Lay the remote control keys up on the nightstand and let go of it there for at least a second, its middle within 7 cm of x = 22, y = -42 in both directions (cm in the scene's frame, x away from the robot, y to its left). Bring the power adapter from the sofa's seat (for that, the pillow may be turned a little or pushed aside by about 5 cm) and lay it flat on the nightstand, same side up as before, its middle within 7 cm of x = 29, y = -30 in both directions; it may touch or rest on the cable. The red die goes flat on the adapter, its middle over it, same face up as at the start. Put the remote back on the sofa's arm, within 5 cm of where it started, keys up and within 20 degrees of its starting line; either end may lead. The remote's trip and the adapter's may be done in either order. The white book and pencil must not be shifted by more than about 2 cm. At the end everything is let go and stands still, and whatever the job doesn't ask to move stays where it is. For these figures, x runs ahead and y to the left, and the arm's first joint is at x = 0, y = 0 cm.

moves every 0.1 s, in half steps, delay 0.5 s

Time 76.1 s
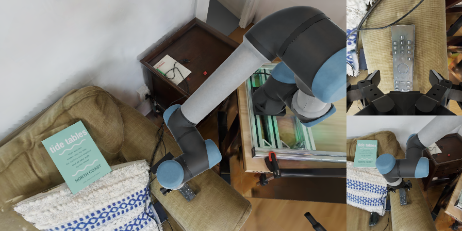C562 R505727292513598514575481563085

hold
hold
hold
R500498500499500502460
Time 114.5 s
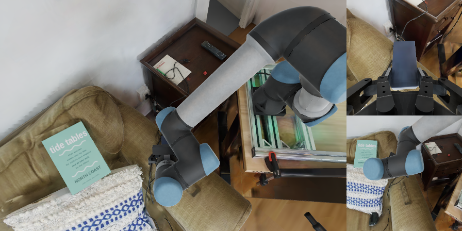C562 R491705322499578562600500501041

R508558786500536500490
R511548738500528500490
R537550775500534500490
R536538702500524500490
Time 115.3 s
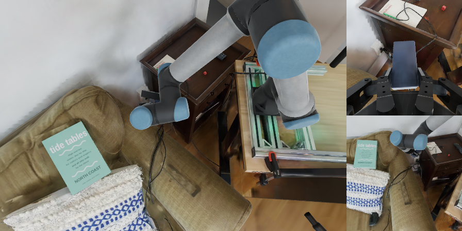C562 R483718382515579559597500475041

R641532730502536497490
R620526679501530498490
R641524679502532497490
R655522669502532497490
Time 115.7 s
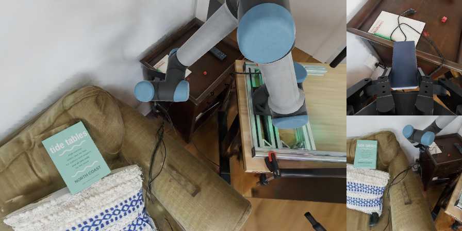C562 R491722411522579557593501462041

R672520664504534498490
R676516650504532498490
R664512625502530497490
R640508596502524497490
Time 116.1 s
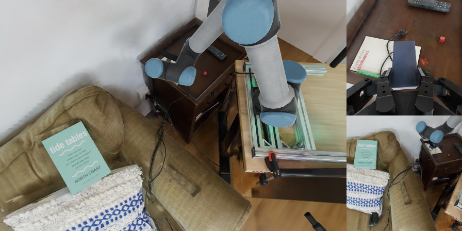C562 R505726435530579554587501450041

R605506567502518497490
R569504540502512497490
R540504523501506498490
R522504510
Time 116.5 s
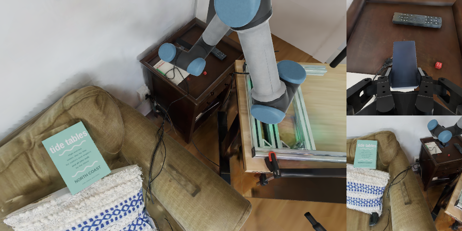C562 R525728455538578550579501438041

R511502505
R506502502
hold
hold
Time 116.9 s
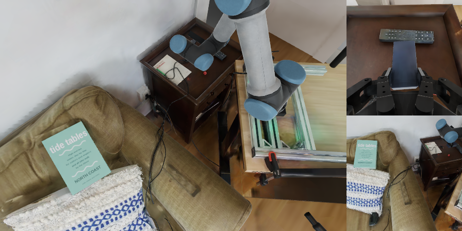C562 R537728462542577548574501433041

hold
hold
R499530502
R499584502
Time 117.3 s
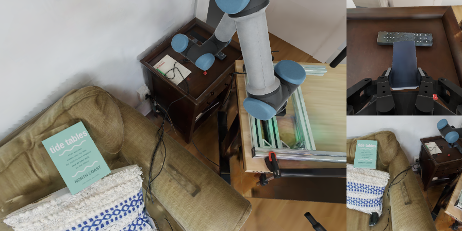C562 R538728463543577548574501432041

R500610500
R499596502
R499568502
R499538502
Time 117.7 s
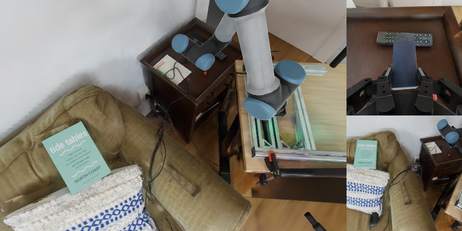C562 R538729463543577548574501433041

R496518502
R496508502
R496502502
hold
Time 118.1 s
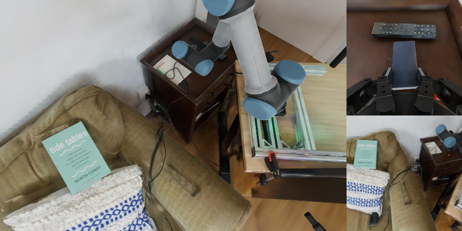C562 R539740463543577548574500433041

hold
hold
hold
hold
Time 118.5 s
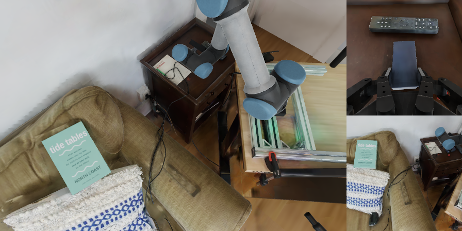C562 R539743463543577548574501433041

R500498500500500500521
R500498500500500500521
R500498500500500500521
R501498498500500500521
R499490497500500500520
R498482496500500500506
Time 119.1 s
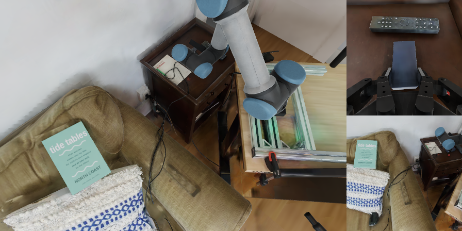C562 R538743463543577548574501433041

R492456490
R489430485
R492434480492486502478
R499446477484474501478
